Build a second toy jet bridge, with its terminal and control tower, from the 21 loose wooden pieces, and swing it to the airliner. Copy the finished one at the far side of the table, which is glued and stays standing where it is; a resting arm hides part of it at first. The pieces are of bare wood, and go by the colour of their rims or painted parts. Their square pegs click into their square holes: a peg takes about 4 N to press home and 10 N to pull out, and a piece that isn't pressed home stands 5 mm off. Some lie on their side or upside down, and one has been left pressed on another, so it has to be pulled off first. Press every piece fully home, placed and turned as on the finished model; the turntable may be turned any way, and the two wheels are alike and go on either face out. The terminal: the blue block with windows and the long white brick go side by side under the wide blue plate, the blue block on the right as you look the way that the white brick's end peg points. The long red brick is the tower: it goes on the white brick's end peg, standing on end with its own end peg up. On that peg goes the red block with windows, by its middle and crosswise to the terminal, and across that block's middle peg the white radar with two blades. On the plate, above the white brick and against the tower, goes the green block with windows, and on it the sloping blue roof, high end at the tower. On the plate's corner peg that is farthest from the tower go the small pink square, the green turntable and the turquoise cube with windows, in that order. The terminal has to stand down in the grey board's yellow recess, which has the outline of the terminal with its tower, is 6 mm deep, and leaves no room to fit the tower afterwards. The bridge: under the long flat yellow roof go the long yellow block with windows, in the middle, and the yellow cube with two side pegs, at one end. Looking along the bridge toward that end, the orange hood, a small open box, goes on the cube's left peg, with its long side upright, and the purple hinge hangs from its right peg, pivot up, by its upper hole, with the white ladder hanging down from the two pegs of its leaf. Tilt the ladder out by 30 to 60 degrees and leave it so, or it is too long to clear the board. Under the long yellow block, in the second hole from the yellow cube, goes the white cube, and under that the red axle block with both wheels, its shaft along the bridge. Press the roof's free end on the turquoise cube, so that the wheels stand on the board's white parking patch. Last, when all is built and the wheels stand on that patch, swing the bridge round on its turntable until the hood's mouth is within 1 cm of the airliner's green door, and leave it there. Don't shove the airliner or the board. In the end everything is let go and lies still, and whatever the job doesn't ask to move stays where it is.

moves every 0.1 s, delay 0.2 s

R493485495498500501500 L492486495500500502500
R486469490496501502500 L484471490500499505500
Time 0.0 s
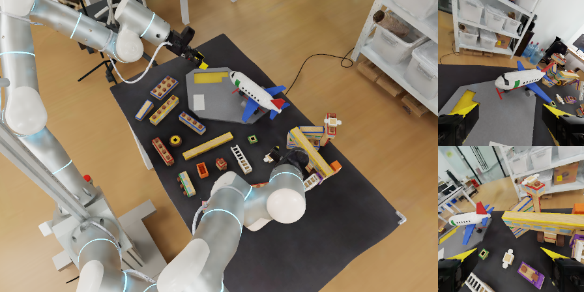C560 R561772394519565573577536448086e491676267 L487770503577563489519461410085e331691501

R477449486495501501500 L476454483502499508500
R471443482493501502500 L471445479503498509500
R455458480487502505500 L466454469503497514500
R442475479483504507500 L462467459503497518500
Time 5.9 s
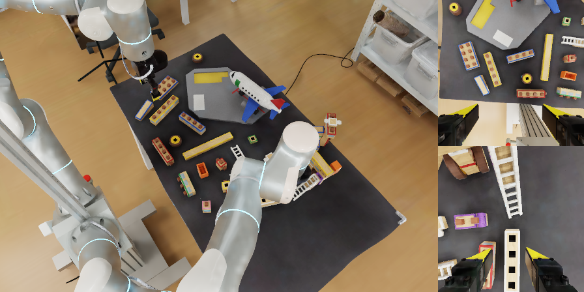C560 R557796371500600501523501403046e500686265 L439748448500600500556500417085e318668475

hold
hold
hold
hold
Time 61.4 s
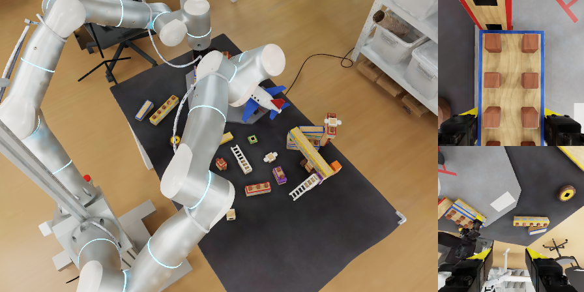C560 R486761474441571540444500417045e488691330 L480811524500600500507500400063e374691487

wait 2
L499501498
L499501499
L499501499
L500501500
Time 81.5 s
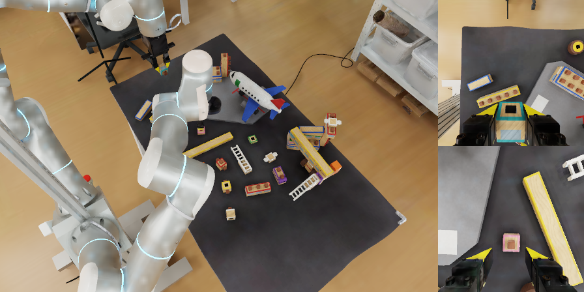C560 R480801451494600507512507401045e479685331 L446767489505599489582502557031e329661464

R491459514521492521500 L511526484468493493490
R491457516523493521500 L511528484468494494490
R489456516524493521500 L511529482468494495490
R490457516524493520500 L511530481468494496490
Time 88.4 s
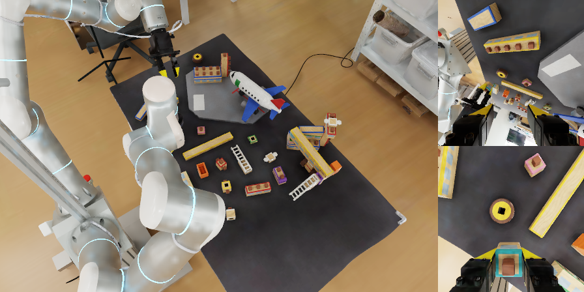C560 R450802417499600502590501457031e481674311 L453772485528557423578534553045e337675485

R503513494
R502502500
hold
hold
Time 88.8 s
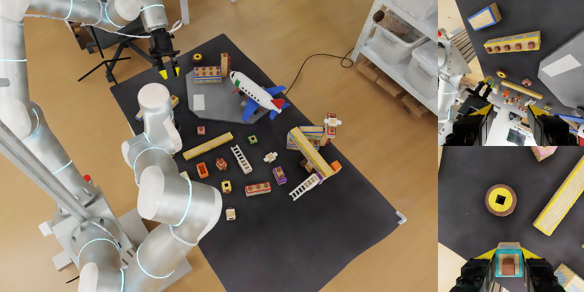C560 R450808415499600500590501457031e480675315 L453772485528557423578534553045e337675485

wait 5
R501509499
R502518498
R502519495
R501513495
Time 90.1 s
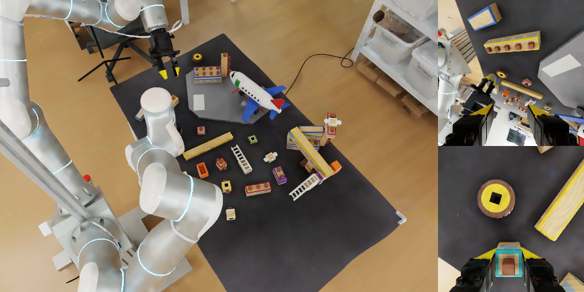C560 R451813416499600501590501456031e480676318 L453772485528557423578534553045e337675485

hold
hold
R500500499500500500516
R500500499500500500516
R500500500500500500513
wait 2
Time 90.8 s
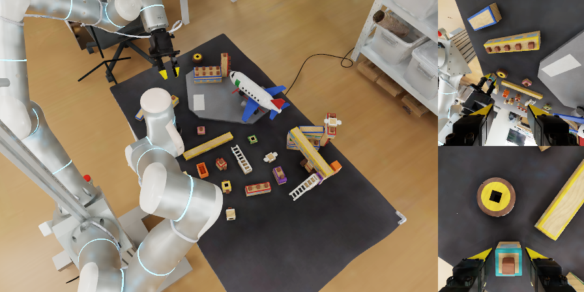C560 R451814415499600500590501457045e480676318 L453772485528557423578534553045e337675485

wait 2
R500488500
R500477500
R499468503
R498466504
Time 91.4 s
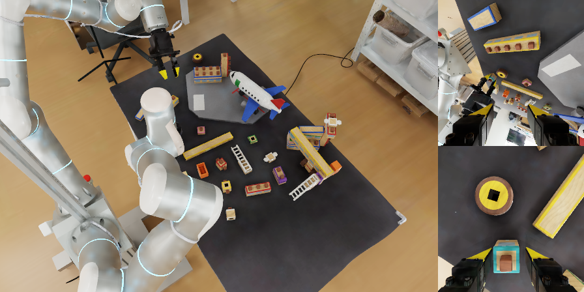C560 R451811414499600499590500456045e480675316 L453772485528557423578534553045e337675485

R498478504
R497489503
R498498500
R498499499
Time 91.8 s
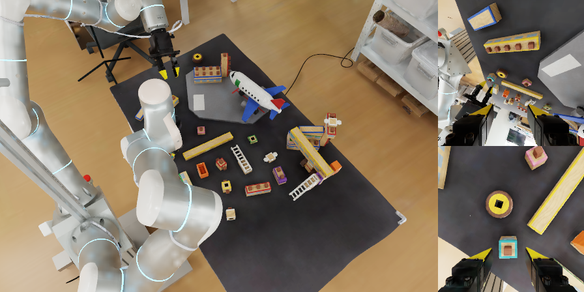C560 R451802415499600501590501456045e480673311 L453772485528557423578534553045e337675485

R498500499
R498500499
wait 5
R517499502500505500500
R535497504500509500500
R558495507500515500500
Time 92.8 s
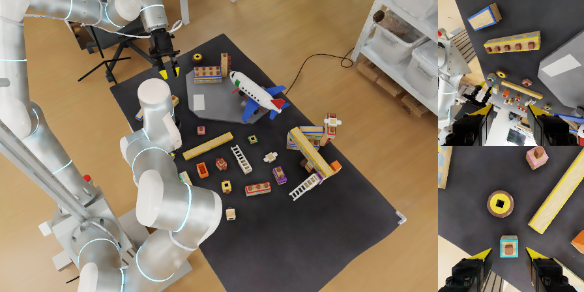C560 R452802415499600500590501456045e481673310 L453772485528557423578534553045e337675485

R571495508500518500500
R576495509500519500500
R576495509501519500500
R575494509501519500500
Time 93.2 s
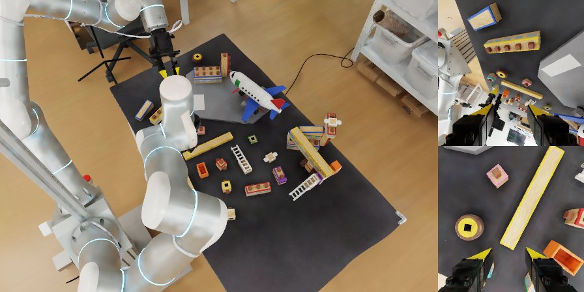C560 R474801418500600499579500438045e484675308 L453772485528557423578534553045e337675485

R576494508500519500500
R576494509501519500500
R576495510501519499500
R576496508500519499500
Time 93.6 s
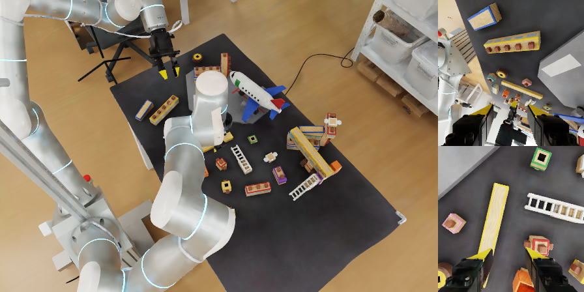C560 R501798421499600500562500421045e488678309 L453772485528557423578534553045e337675485

R576496508500519500500
R558499512501514500500
R541502516501509499500
R527505516500506499500
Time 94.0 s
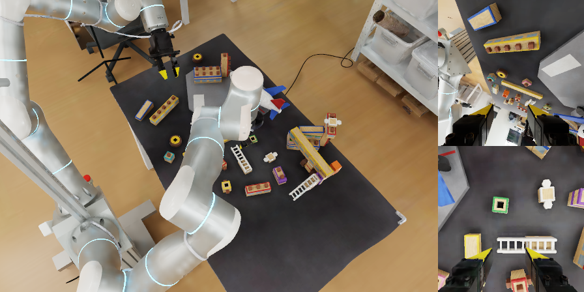C560 R527796424499600500542500409045e491683313 L453772485528557423578534553045e337675485

R525505517500506500500
R520506516500504500500
R514507517
R507508516
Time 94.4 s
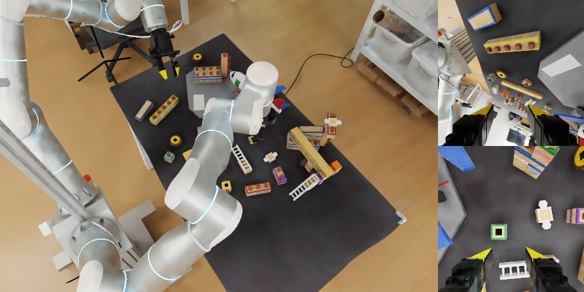C560 R535798430499600500536500407045e492688320 L453772485528557423578534553045e337675485

R505508516
R504505510
R503502505
R502501501
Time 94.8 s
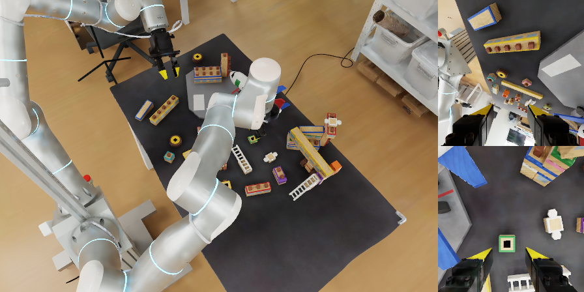C560 R537800435500600500536500407045e492691325 L453772485528557423578534553045e337675485

R502501500
R502501499
R502501499
hold
hold
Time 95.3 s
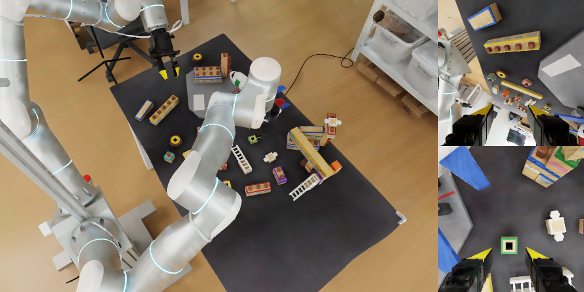C560 R537800436500600500536500407045e492692326 L453772485528557423578534553045e337675485

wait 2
R500514501
R500527501
R499534497
R499533495
R500520497
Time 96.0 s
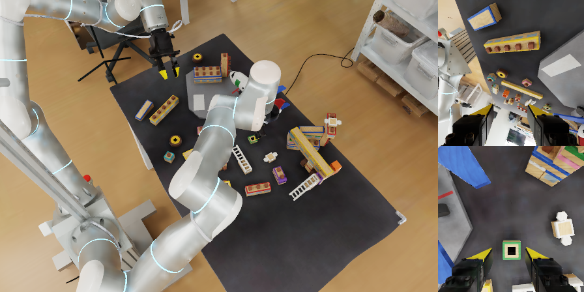C560 R537807437500600501536501407045e493695327 L453772485528557423578534553045e337675485

R501511498
R501503500500500499460
R502501500500500499460
R501501499500500500468
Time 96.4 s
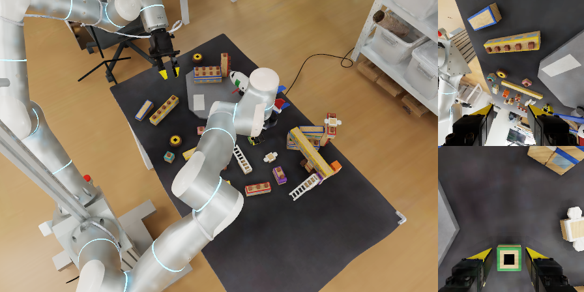C560 R537812436499600500536501407032e494697329 L453772485528557423578534553045e337675485

R501500499500500500470
R501500499500500500470
R501501499500500500470
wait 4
R500481499 L508499492500505490500
R500461499 L515499485500509479500
R496458504505505502490 L522500476500512471500
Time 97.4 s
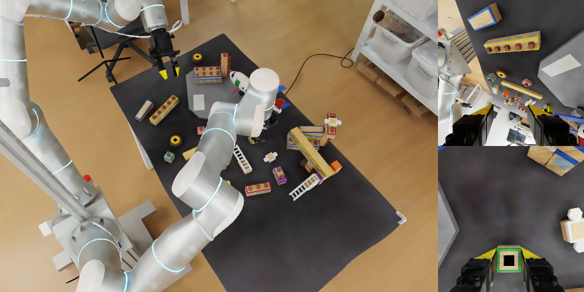C560 R537812436499600500536500407031e494696328 L454772485528557423580531552045e337675485

R492466509510509505490 L525500470501514465500
R489479502510510507490 L527500468502513463500
R489483499510510508490 L527500466502512463500
R483480498515515515490 L527500466503510463500
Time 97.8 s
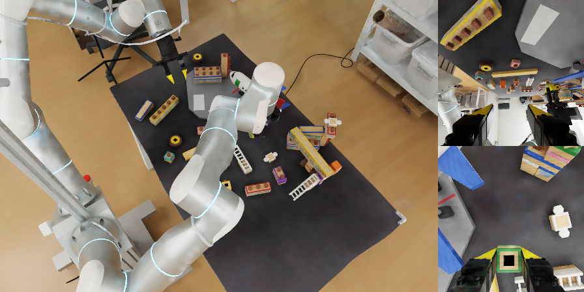C560 R536800436495600507528508404031e494692321 L464771478538544419592487536045e338678488

R478477498519521521490 L528501467504509463500
R478477494519523524490 L527501466505507463500
R476477494518522526490 L528500466506506463500
R474478494516520529490 L526500465507504463500
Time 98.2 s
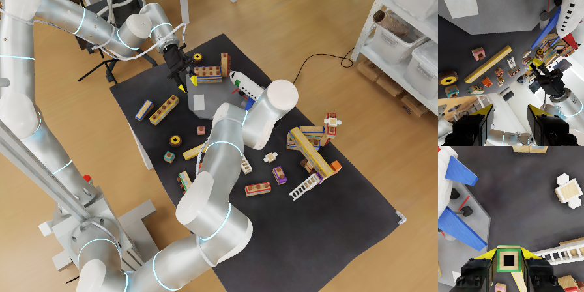C560 R529792437478592533498533406031e499690308 L476770467547527416572434520045e342684493

R475477495515519530490 L528499466507502462500
R477475497515518532490 L527499464507501463500
R476475497514516533490 L528500464508500464500
R477475497513513535490 L524500463503500481500
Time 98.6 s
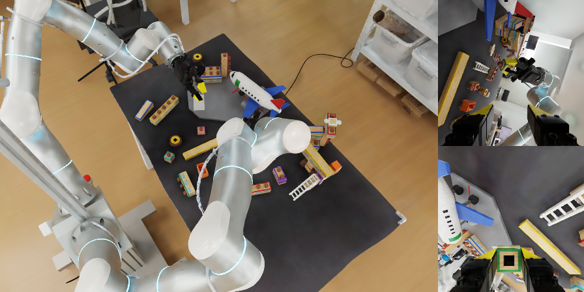C560 R518783436457564564450542424031e507695289 L489769456556507417516401503045e349691498

R477474498513511536490 L520501464498501497500
R480474498512508536490 L511499475
R480475498512506537490 L504497487
R486479499509504530490 L501499497
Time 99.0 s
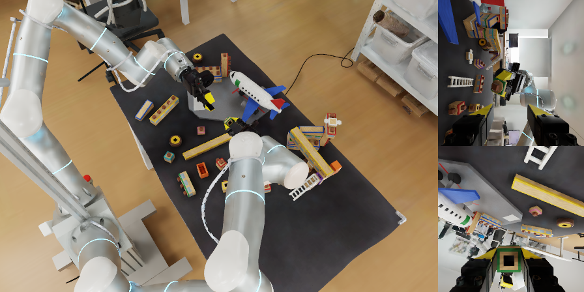C560 R510775435446532578425525439031e513704278 L496769446557500418500400500045e354697501

R491485499507502523490
R496489501504501512490
R499496501501500504490
R500495502
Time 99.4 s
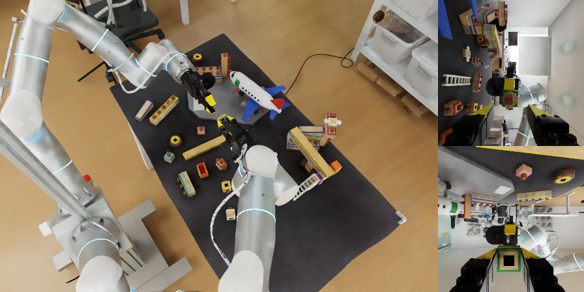C560 R504769434444501583417500444031e518716271 L496769444556499417500400501045e356697501

R500495502
R499496502
R499496501
R499497501
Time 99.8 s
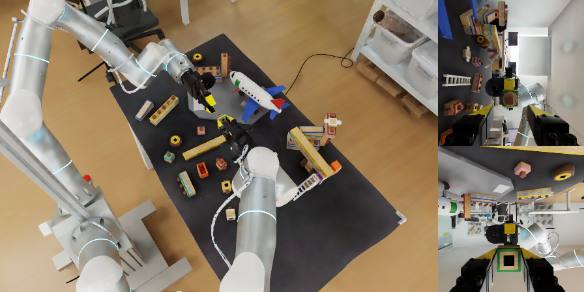C560 R504768434444501583417499444031e518717271 L497769444556499417500400501045e356697501

R499498501
hold
hold
hold
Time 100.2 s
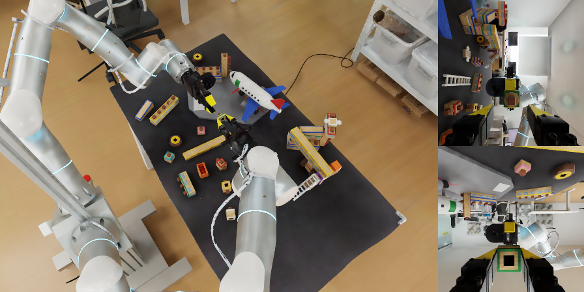C560 R504767434444500583417500444031e518717271 L497769444556499417500400501045e356697501

hold
L510499488
L520498476
L519495468
L515496469
L509498481
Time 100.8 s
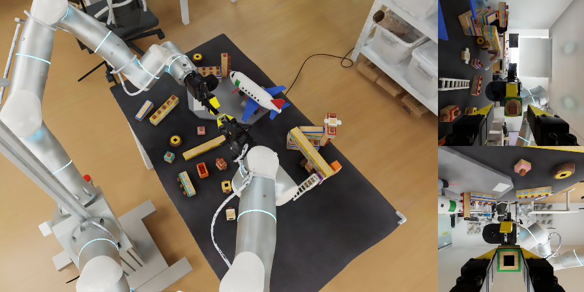C560 R504767434444500583417500444031e518717271 L502769438557500418500400500045e360698500

L505499489
L502500496499501499460
L500500499499500499460
L500501501500500500468
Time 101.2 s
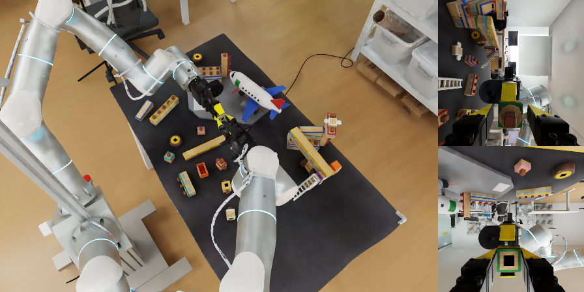C560 R504767434444500583417500444031e518717271 L505768433556499417499400501038e363699499

L499501500500500500470
L499500500500500500470
L499500500500500500470
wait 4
R501500500500501500516
R501500500500501500516
R501500500501500500513
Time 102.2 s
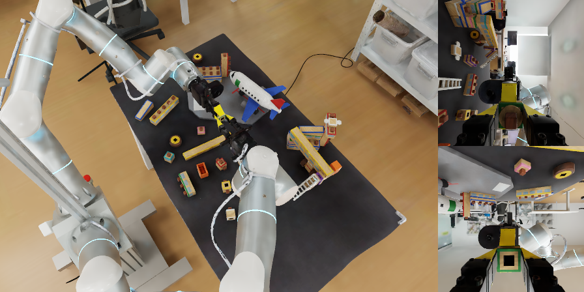C560 R504767434444500583417500444032e518717271 L504768433556499417499400501030e363699499

hold
hold
hold
hold
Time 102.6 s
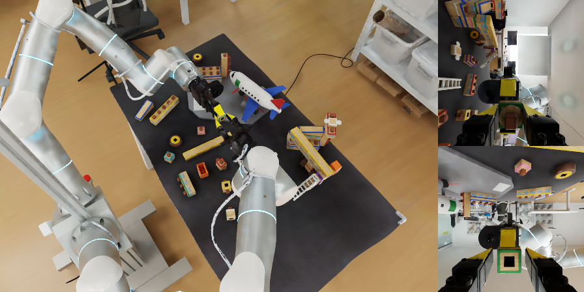C560 R504768434444500583417500444045e518717270 L504768433556499417499400501030e363699499

R508500487
R517500475
R525501467
R527502466
R517503478
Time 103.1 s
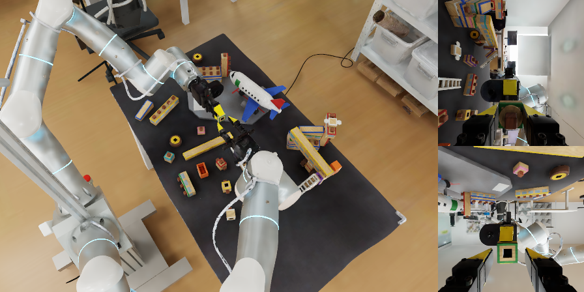C560 R508767427443499582418500443045e518717266 L504768433556499417499400501030e363699499

R508504491
R500502498
R498502499
R499502499
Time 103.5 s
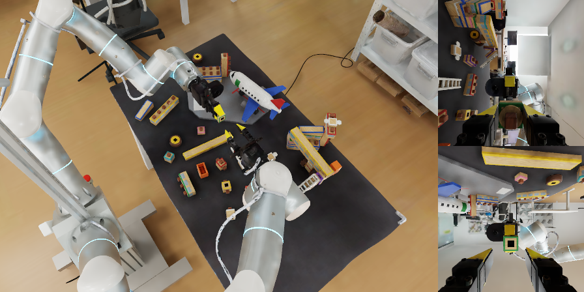C560 R512767422444499583417500444045e516716260 L504768433556499417499400501030e363699499

R499502499
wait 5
L489507501510500499490
L477513502520501498490
L463515503529503498490
L456517504534505497490
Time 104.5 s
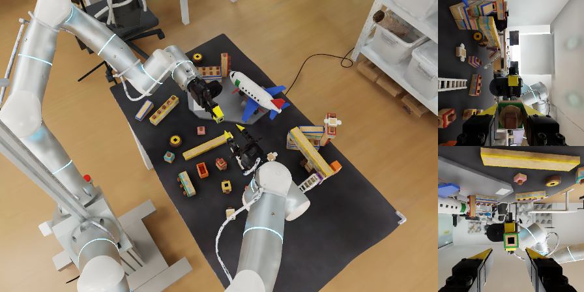C560 R512767422444500583417500444045e516716260 L501772434555509417498401487030e360695498

L453517503536507497490
L452517503536509498490
L452517502535512499490
L452519504534513500490
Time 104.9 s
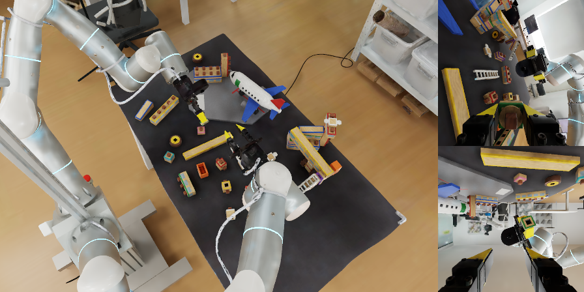C560 R512767422444500583417500444045e516716260 L486780435550543425492416446030e351685492

L453520507533515501490
L453520507533517502490
L454520508532518504490
L455519507531520505490
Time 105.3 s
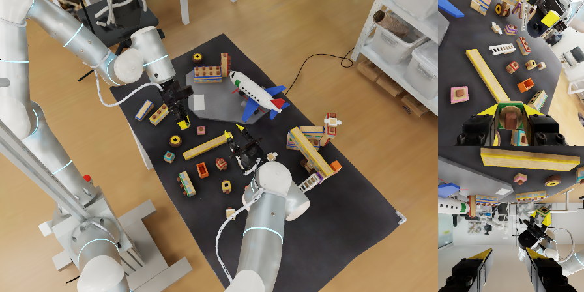C560 R512767422444500583417500444045e516716260 L467789437535575445477450417030e344674482

L457518509531522507490
L458517508530522509490
L460517508528523510490
L461518506526524512490
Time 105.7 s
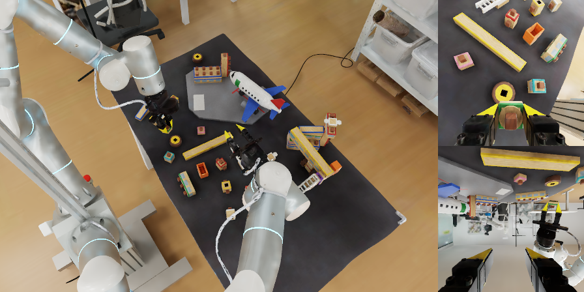C560 R512767422444500583417500444045e516716260 L447799439515595474454483413030e341664468

L478524503516514507490
L497529500506505501490
L496524500
L493514500
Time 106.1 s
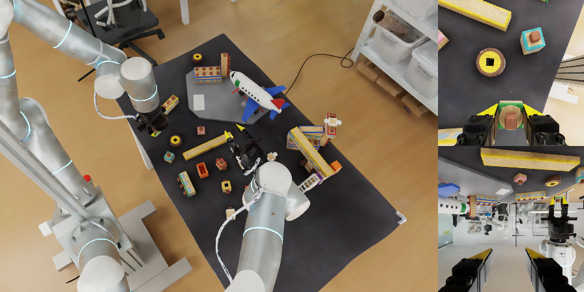C560 R512767422444500583417500444045e516716260 L437808441502600500434501425030e347659456

L498504500
hold
hold
hold
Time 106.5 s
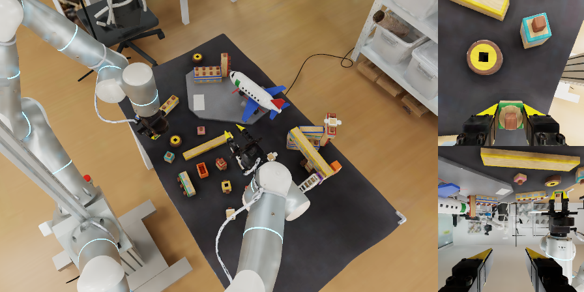C560 R512767422444500583417500444045e516716260 L435811441500600500435500424031e352660456

L499509499
L497517498
L494517497
L494512498
L498505499
L499503499
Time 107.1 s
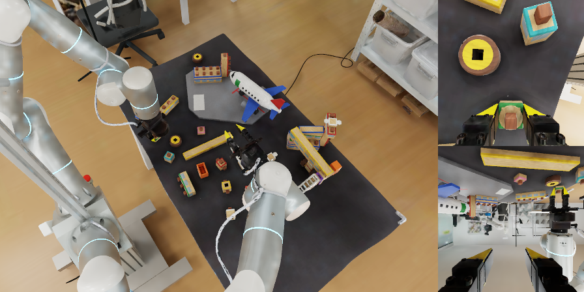C560 R512767422444500583417500444045e516716260 L434816441500600500434500424031e355661456

hold
hold
hold
hold
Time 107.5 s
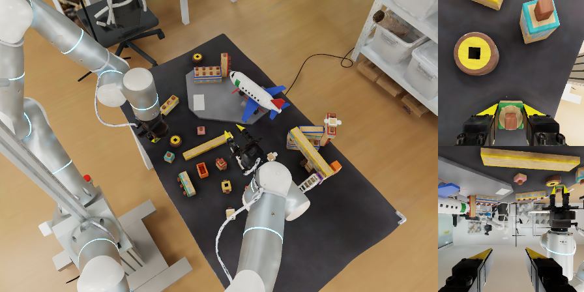C560 R512767422444500583417500444045e516716260 L434817441500600500434500424031e356661456

L500500500500500500516
L500500500500500500516
L500500500500500500514
hold
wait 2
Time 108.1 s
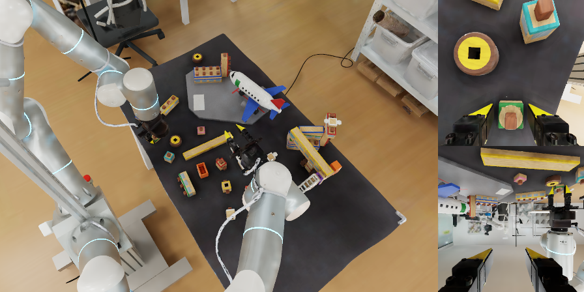C560 R512767422444500583417500444045e516716260 L434817441500600500434500424045e355661456

hold
L500489500
L500477500
L504468500
L506465501
L506477502
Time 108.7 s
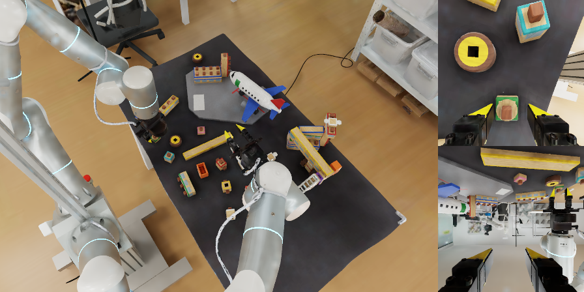C560 R512767422444500583417500444045e516716260 L433813440498600500435498424045e352660456

L506488502
L502496501
L501498501
hold
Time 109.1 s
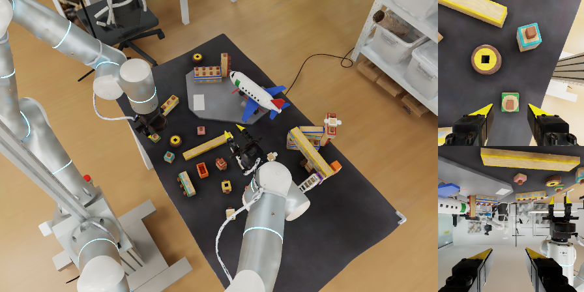C560 R512767422444500583417500444045e516716260 L434806441500600500434500424045e345659456

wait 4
L505499492500512500500
L511497483500524500500
L518495473500535500500
L522495468500542500500
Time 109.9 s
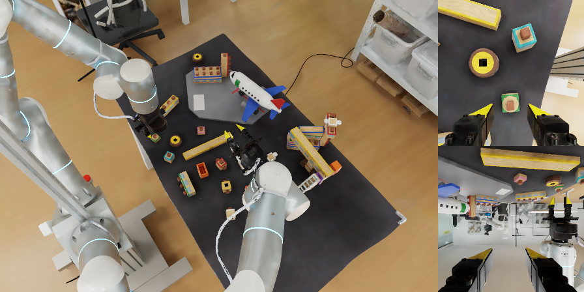C560 R512767422444500583417500444045e516716260 L436805438500600500422500437045e346659456

L525495465499544500500
L525495465499544500500
L524495465499544499500
L524495465499544499500
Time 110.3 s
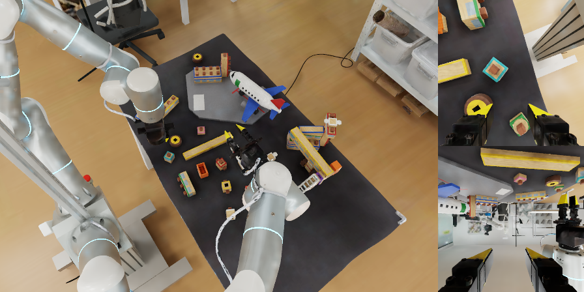C560 R512767422444500583417500444045e516716260 L444803426499600501400499497045e352661458

L518503474499530500500
L512510483500516500500
L504510492500507501500
L501506496
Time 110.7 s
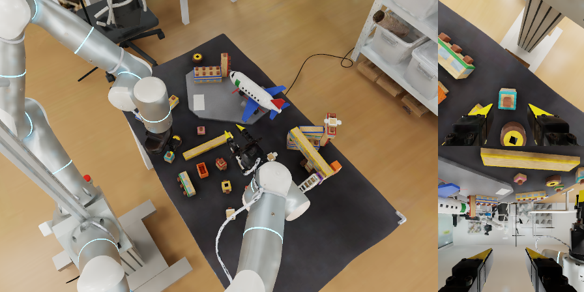C560 R512767422444500583417500444045e516716260 L451803417500600501409500542045e359664459

L501502499
hold
hold
hold
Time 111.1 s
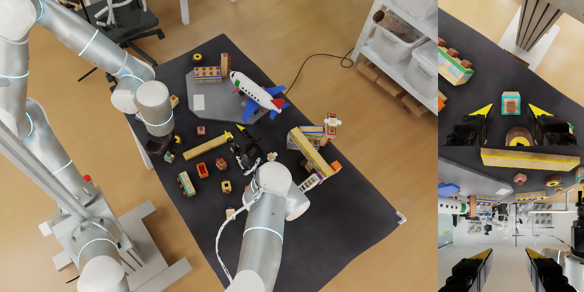C560 R512767422444500583417500444045e516716260 L451804416500600500410499543045e363665460

L499515500
L499528500
L496534501
L494532501
L495521501
L496512501
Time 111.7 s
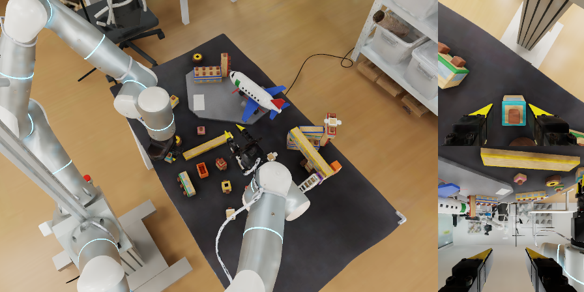C560 R512767422444500583417500444045e516716260 L452813416501600500410500543045e368668460

L498505500500500500460
L499502500500500500460
L499501500500500500468
L499501501500500500469
